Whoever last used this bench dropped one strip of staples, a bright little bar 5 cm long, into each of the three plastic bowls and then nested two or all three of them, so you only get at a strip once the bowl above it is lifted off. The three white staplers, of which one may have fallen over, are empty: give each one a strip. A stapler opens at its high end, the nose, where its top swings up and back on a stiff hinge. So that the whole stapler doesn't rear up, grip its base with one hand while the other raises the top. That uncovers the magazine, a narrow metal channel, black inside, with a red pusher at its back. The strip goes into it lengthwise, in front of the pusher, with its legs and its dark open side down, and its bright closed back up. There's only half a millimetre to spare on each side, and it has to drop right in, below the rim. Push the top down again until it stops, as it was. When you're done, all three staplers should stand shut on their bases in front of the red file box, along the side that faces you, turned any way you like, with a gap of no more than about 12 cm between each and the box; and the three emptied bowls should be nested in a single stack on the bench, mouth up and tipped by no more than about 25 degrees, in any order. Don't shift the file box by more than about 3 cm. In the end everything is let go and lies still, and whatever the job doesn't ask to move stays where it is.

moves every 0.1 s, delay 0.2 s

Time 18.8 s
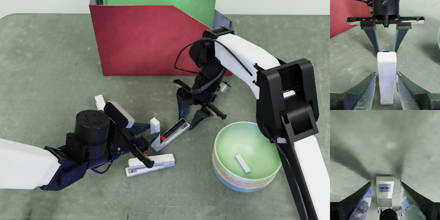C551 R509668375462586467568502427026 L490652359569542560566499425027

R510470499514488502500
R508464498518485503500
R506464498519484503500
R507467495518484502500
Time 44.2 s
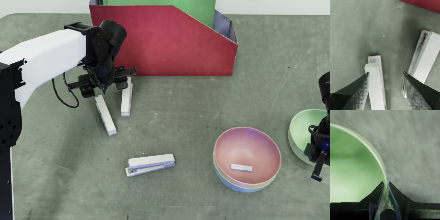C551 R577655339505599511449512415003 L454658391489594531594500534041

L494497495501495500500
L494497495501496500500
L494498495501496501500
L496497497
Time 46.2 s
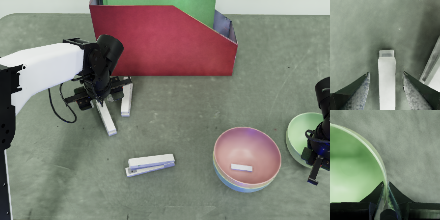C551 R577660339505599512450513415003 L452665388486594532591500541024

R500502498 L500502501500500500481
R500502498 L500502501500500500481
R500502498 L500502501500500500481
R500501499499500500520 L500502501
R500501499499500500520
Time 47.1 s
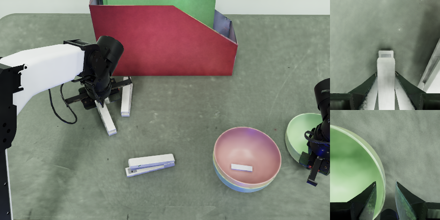C551 R577660339505599512450513415021 L452665388486594532591499542020

hold
R499485504499496501516 L503486499500505499490
R497470508499493502516 L506469498501510499490
R492476516499489503510 L514461495502516498490
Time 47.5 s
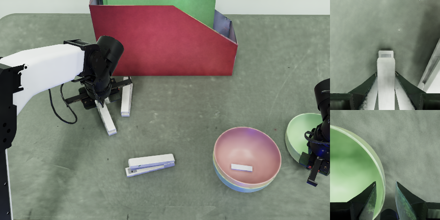C551 R576657341504599512452513413032 L452664388487594532592499539020

R488493520498487503500 L520458494504520498490
R484503523498486504500 L526470491504521499490
R482502525500486504500 L528478490504520499490
R480501525501485504500 L530484490504519499490
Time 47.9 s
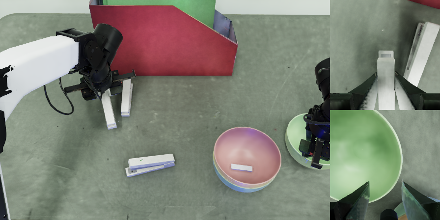C551 R572654348499599510465509407037 L459653386497593537598496518020

R479502524501485505500 L531486491505518498490
R478502523502485505500 L531488491506518498490
R477502523502486505500 L531489492506518498490
R476501522502486505500 L532489493504519499490
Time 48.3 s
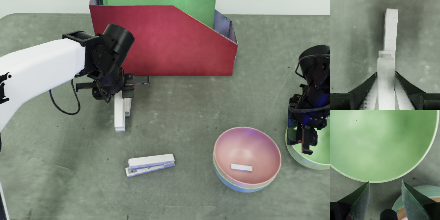C551 R566655355492599510480508402037 L469651383506592540600494499020

R476501522502485506500 L532490492503519499490
R475501520500485506500 L532491492503519500490
R474501520499485505500 L532492492503518500490
R473501517498485505500 L533493492501518501490
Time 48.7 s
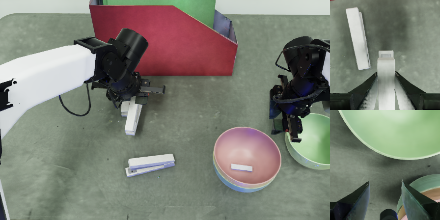C551 R556656365482598509500509400037 L481651380516590539596494474020

R473501515497485505500 L533493492500518501490
R472501513497485506500 L531496490499519502490
R472501512497485506500 L530498489498519503490
R471501510495486506500 L529501489498518503490
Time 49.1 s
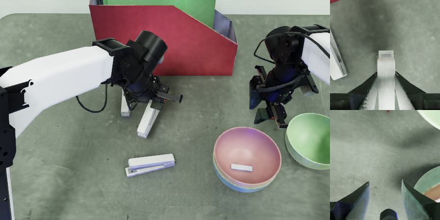C551 R546656371475597503518507402037 L493651377522591535589496454020

R471501509494486505500 L528503488498518503490
R470501507494486505500 L524509489499518503490
R471501506493486505500 L521514491499519503490
R471502505493486506500 L516519494499518502490
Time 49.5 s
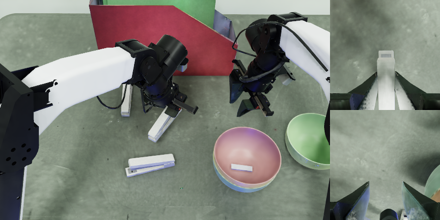C551 R536656375470595494533504406037 L501655374524593528579498439020

R471504504493486506500 L513520497500517501490
R470506502493486506500 L509515499501511499490
R470508500494486506500 L505511499501505499490
R482506497495492504500 L504502499501502498490
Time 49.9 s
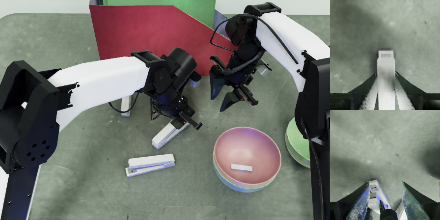C551 R524657379464591480550501414037 L505665373525594522567500425020

R486508496496493504500 L503502498
R486510496496493504500 L502502498
R485513497496493504500 L502502497
R489508495497495503500 L502501497
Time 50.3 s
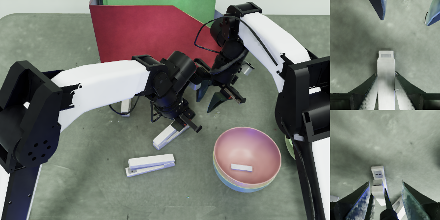C551 R518660378462589473559501419037 L506665374526594523566500425020

R492506496498496502500 L501502497
R495507497498497502500 L501502497
R494509496498498501500 L502501497
R494509496498498501500 L501501497
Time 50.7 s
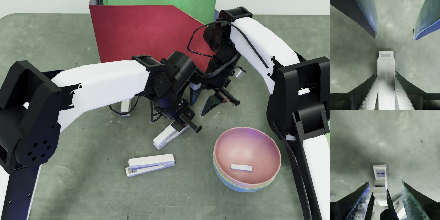C551 R516662377462587470562501422037 L506665374526594523566500425020

R494509497498498502500 L501502497
R494510497498498502500 L502501497
R495510497498498501500 L502501497
R496507497 L501501497
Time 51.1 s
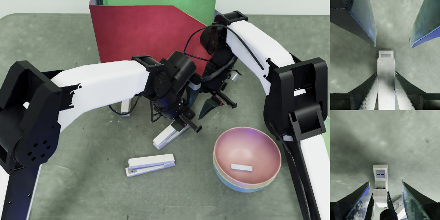C551 R514665376461587468564501423037 L506665374526594523566500425020

R497504498 L501501497
R499502499 L501501497
R499502499 L501501498
R499502499 L501501498
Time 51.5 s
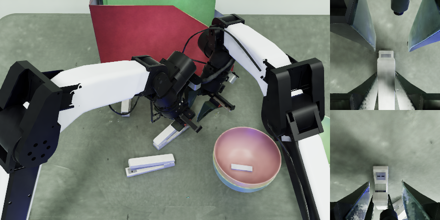C551 R513665376461586468565501424037 L506665374527594523566500425020

R499502499 L501501498
R499502499 L501501498
L501501498
L501501498
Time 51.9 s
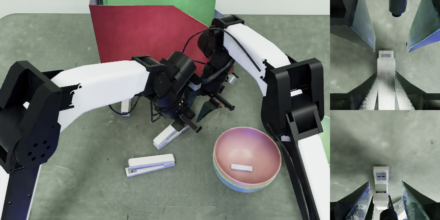C551 R513666376461586467565500424037 L506665374527593523566500425020

L501501498
L501501498
L501501498
L501501498
R495508500 L500500499
R490516500500498500500 L500500500
R489519498
R491517497
R496508500
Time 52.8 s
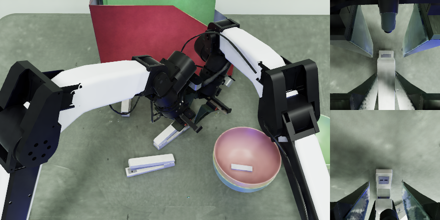C551 R510671375462586465567499426038 L506665374527593523565500424020

R499502502
R500500502501501500462 L499500499499499500506
R501500502501501500462
R501500501500501500476
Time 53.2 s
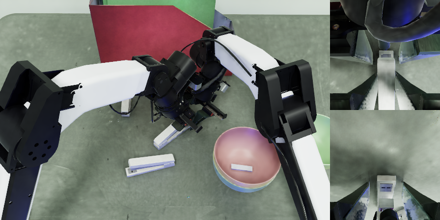C551 R509673374461585465567500426023 L506665374527593523565500424020

R501500502501501500478
R501500502501501500478
R500500502501501500478
L497492498505500495500
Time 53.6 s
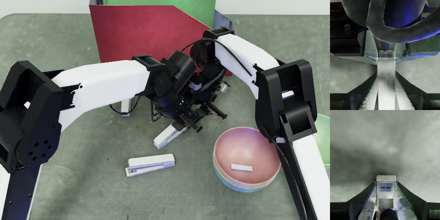C551 R509673374461585465567500425023 L506665374527593523565500424020

L495483496510500489500
L492477493512500486500
R503500504 L493473494514500485500
R506501506 L492473493515501484500
